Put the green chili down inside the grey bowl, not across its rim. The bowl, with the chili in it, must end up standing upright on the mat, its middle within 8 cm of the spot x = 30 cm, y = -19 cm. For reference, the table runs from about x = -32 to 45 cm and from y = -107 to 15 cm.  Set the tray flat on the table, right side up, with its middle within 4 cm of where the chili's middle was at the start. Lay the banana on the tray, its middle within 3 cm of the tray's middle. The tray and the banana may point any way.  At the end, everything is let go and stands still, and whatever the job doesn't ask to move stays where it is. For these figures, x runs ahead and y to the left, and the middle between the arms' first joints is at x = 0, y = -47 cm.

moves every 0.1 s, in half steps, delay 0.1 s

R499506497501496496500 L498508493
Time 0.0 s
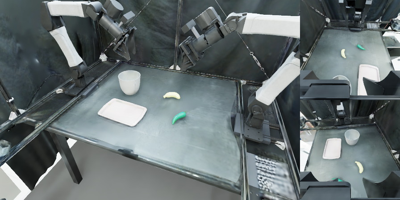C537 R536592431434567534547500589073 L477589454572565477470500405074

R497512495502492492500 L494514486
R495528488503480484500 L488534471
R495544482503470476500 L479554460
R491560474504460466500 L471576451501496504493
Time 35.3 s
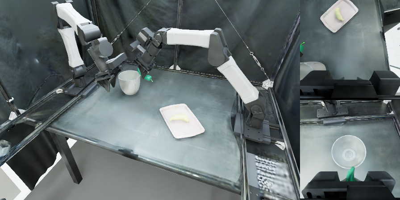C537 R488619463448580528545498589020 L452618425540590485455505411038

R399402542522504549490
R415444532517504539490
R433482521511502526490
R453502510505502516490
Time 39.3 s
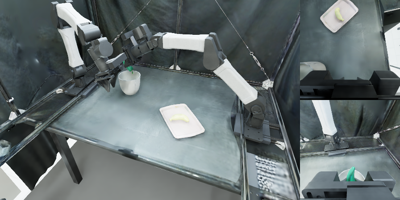C537 R466611473424551541547500588020 L452618425540591485455505411038

R500490500
R500492500
R495500503
R489508507
R479528512
R469548518
R469578518
R472616516
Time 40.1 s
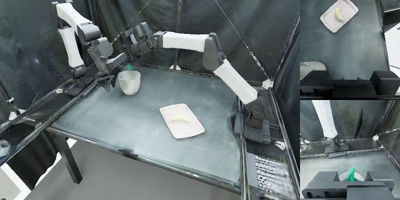C537 R463607474422547542547500588020 L452618425540591485455505411038

R482644511496500492490
R487656507495500490490
R490646505495500490490
R487622507498500493490
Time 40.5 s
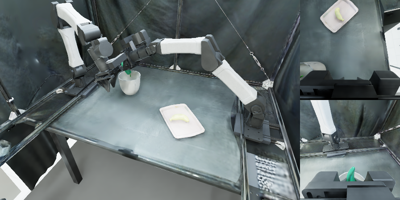C537 R463618474423548542547500588020 L452618425540591485455505411038

R487592507
R490576505
R492570506
R496574505496500492490
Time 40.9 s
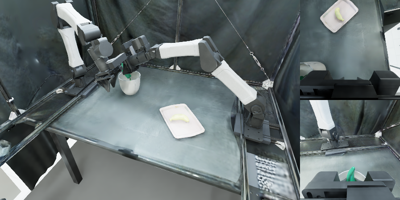C537 R461622475422547542548500588020 L452618425540591485455505411038

R499576504496500492490
R499578502497500491490
R500574500495500490490
R503562499495500490490
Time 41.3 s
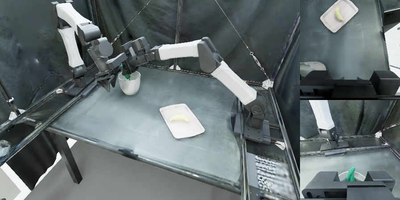C537 R461625475422547542548500588020 L452618425540591485455505411038

R504536499497500495514
R500506500501500498507
R498484499501500503511
R497476501
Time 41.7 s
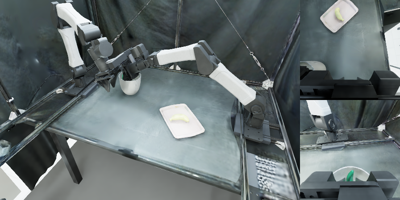C537 R462634475425552541548500588027 L452618425540591485455505411038

R497454501
R497430501
R503402499
R505376497
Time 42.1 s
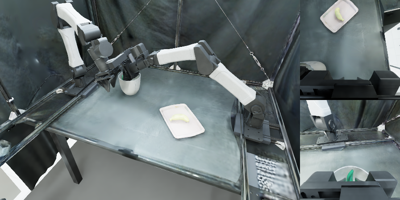C537 R461631475425551541548500588029 L452618425540591485455505411038

R511376493
R528376484
R546380474
R548396473
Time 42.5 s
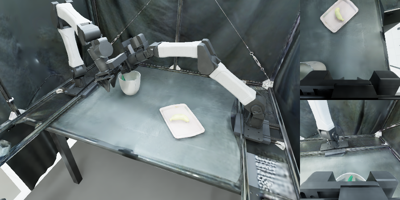C537 R462620475424551541548500588029 L452618425540591485455505411038

R563400465499500497509
R573406460499500497509
R588424452497500495511
R586424453500500500506
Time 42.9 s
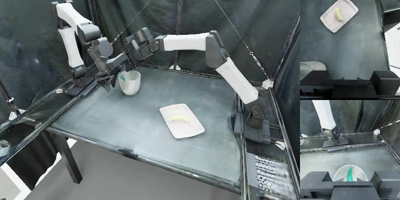C537 R472615469427556540548500588040 L452618425540591485455505411038

R583426455501500503511
R578424459503500505506
R571420461504500508510 L503500509
R570418463505500510506 L507498519
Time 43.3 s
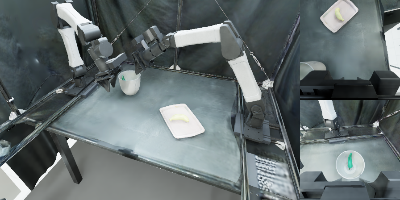C537 R485614463431562538548500588051 L452618425540591485455505411038

R568422463505500510511 L515494540
R568426465504500508507 L523490562
R561430467504500508511 L528484580501498498500
R561436467504500508507 L526472584497498497500
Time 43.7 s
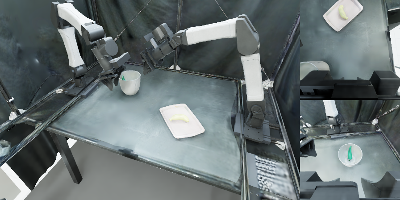C537 R497609456432563537548500588064 L457619433539591488458506410038

R561446467503500505510 L524468583497498495500
R555450471503500505505 L520474577499500497500
R540452479 L507482557
R535458482501500503500 L502492547500504500500
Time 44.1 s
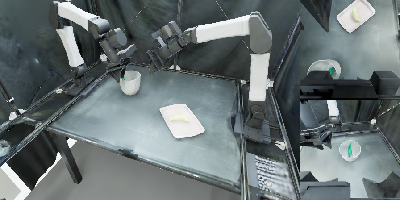C537 R504607452432563537548500588073 L462616446541591489463506407038

R533462483 L500496540498502499500
R533464483 L502496540
R535466482 L503494537
R531466482 L503492524497502495500
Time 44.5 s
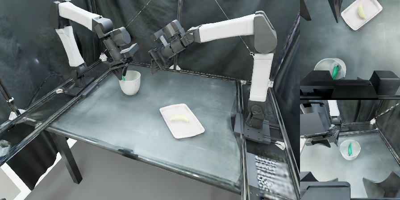C537 R506606451432563537548500588073 L463617452539592490463506407038

R528468484 L502492515497502495500
R528470486 L502494513496500492500
R528470486 L504496514496500492500
R528470486 L507498517496500492500
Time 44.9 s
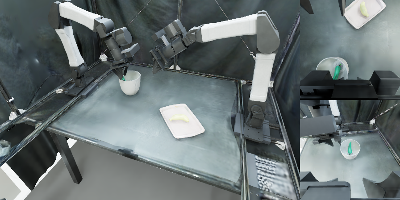C537 R507606451432563537548500588073 L463618454537592491464506407038

R528468486 L512494514495500490500
R525468487 L514492509495500488500
R523468488 L514488502495500488500
R523470488 L513486500495502488500
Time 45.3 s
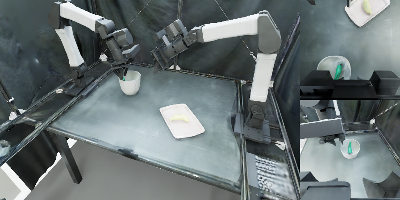C537 R508605450432563538548500588073 L463620457536593492464506407038

R522470490 L511484497495502488500
R523470488 L511484497495502490500
R518472491 L511484499495500490500
R511482493 L511484499495500490500
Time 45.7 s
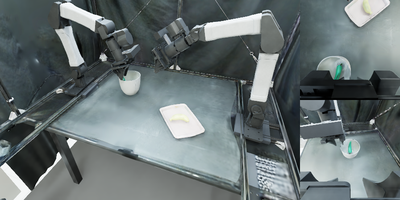C537 R510602449431561538548500588073 L463620456537593491464505407038

R505498497 L509486499497500491500
R503510499 L507490498498500493500
R500510500 L503496499
R497508501
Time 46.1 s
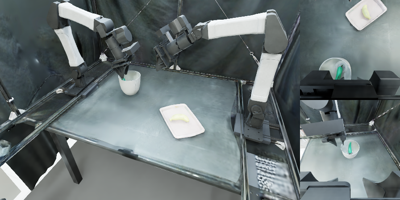C537 R511601449431562538548500588073 L465617456541591489464505407038

R497506501
R497506501
R497506501
R497506501
R497506501
R497506501
R497504501
R497506501
R497506501
R497504501
R497504501
hold
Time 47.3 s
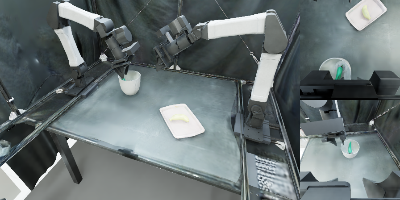C537 R511601449431562538548500588073 L465618456541591489464505407038

hold
hold
hold
L499512502
L499522502
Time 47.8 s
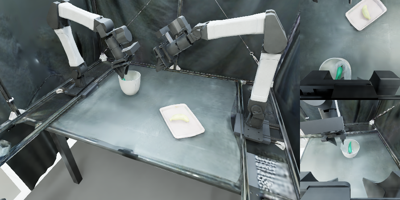C537 R511602449431562538548500588073 L465618456541591489464505407038

L500544500
L508560496
L514562496
L519558493496500492500
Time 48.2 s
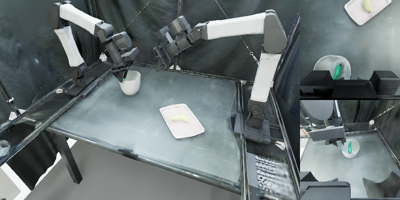C537 R511602449431562538548500588073 L462627457538592491464505407038

L526540491496500492500
L526528491496500492500
L524514491498500493500
L519508493
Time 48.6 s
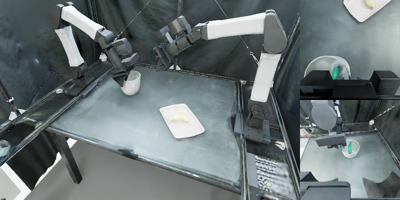C537 R511602449431562538548500588073 L463631457540591490464505407038

L514508496
L511508497
L508510496
L508510496
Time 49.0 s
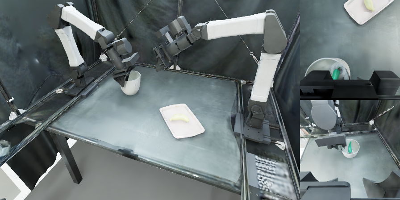C537 R511602449431562538548500588073 L464631456541590489464505407038

L505510497500500500461
L504508499500500500461
L502504501500500500475
L500502500500500500495
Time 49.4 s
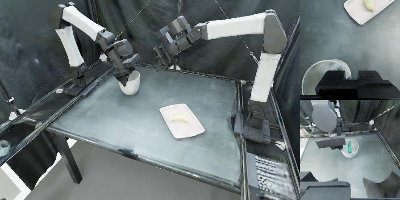C537 R511602449431562538548500588073 L465632456541590489464505407005

L500502500500500500495
L500502500500500500495
L500492500
L500482500
L501454503
L500426506
L500416525
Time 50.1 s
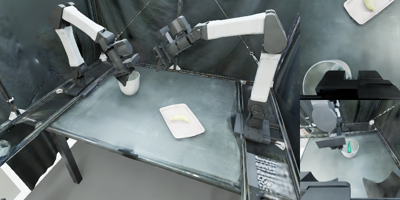C537 R510602449431562538548500588073 L464630456540591489464505407004

L501420544
L493444571
L484458585
L487466588499506497495
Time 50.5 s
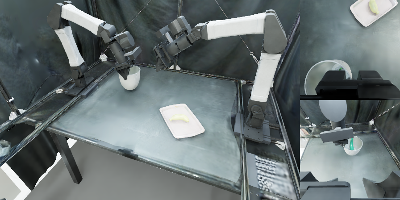C537 R510602449431562538548500588073 L466625464540591491467505406004

L486472586499510497495
L483480583499512497495
L481484580501514498495
L479484579501514498495
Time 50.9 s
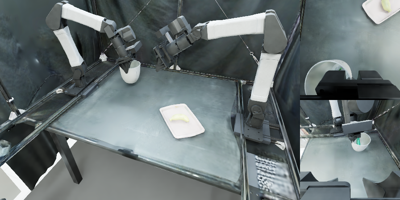C537 R510602449431562538548500588073 L465624481540591491469504405004

L482484578499512496495
L486484579499512496495
L488486578499512496495
L488488578501514498495
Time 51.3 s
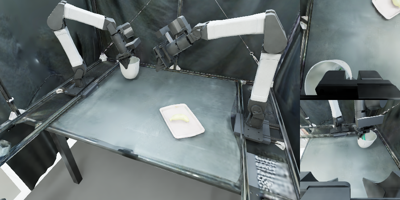C537 R510602449431562538548500588073 L463624496541591491470505405004

L495490578501514498495
L500486575501514498495
L508478569500512494495
L511474554500512492495
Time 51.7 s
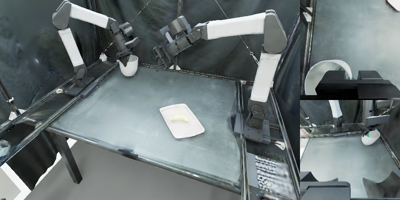C537 R510602449431562538548500588073 L461627509538592490468503405004

L510484537500510492495
L507492523502510494495
L509496519502508494495
L509496519502506494495
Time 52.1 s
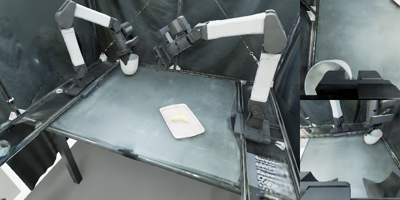C537 R510602449431562538548500588073 L461629514538592488466502406004

L510498516502504492495
L513498512502504492495
L514502509502504492495
L510506507502502492495
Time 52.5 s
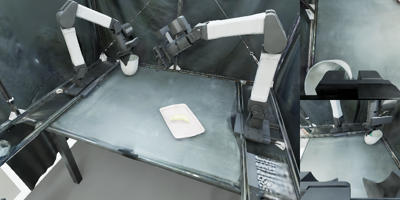C537 R510602449431562538548500588073 L461630515538592488465503406004

L508508507502502492495
L508500507502502492495
L512496510502500492495
L512494510502500492495
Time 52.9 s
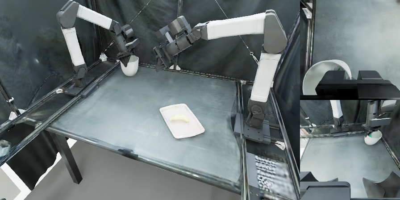C537 R510602449431562538548500588073 L461632514538592487464502407005

L512494510502500492495
L512494510502500492495
L512494510502500492495
L510494507502502494495
L505494504
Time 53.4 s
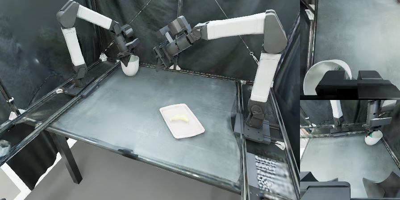C537 R510602449431562538548500588073 L462632516540591488465504407004

L502496501
L502496501
L502496501
L502496501
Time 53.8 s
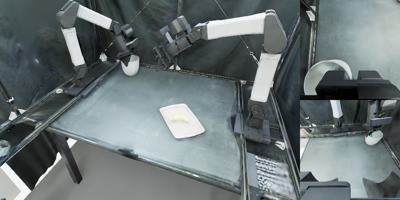C537 R510602449431562538548500588073 L462632516541591488464504407004

L502496501
L502496501
L502496501
L502496501
L502496501
L500496500
L501496498
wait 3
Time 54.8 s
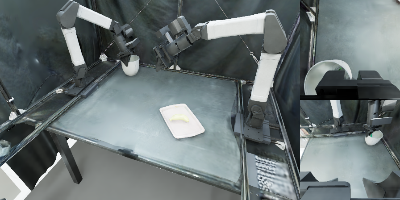C537 R510602449431562538548500588073 L462631516541590488463504407004

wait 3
L498500499501498503535
L498500499501498503535
L497500501501498503530
L494504500501498503508
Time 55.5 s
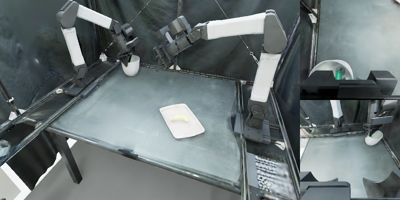C537 R510602449431562538548500588073 L463631516542590488464505407042

L492484498
L492462498
L489422496
L483392493
